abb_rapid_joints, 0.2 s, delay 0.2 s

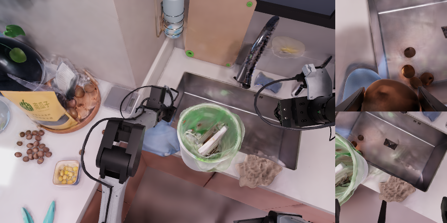R joints -12 78 98 -83 -5 -12, 283 -295 315, 45 -1 -89, 2 -100 2, 98. L joints -21 139 89 -5 8 13, 513 27 -44, 47 -34 -81, -60 -80 -1, 50. Camera 54 56 842, 45 -3 -89, -10 -99 -2
T_ROB_R: MoveAbsJ [-12.1,78.4,98.4,-83.1,-4.9,-12.2], vmax, fine, tool0;
T_ROB_R: g_MoveTo 98.1;
T_ROB_L: MoveAbsJ [-21.1,139.4,88.7,-4.7,8.5,13.3], vmax, fine, tool0;
T_ROB_L: g_MoveTo 50.0;

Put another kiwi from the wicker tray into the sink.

T_ROB_R: g_MoveTo 98.2;
T_ROB_L: MoveAbsJ [-23.3,152.1,102.9,-2.6,16.4,24.0], vmax, fine, tool0;
T_ROB_L: g_MoveTo 48.1;
